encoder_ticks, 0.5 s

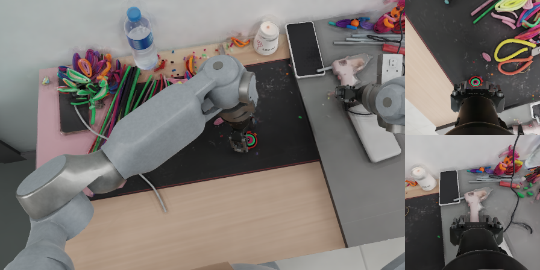R joints -137 -22 49 102 123 -1 26, 433 -462 32, 45 -11 -89, -25 -97 0, 58. L joints 22 -88 41 -71 -153 -35 -77, 373 -183 11, -12 -23 -97, 88 -47 0, 63. Camera 104 -2 989, 30 -7 -95, -23 -97 0
484,1798,2610,3214,3453,2041,2339,58,2294,1049,2510,1235,302,1654,1166,63

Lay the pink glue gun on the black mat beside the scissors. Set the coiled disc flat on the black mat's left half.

484,1798,2610,3214,3453,2041,2339,4,2292,1050,2513,1233,303,1650,1161,38
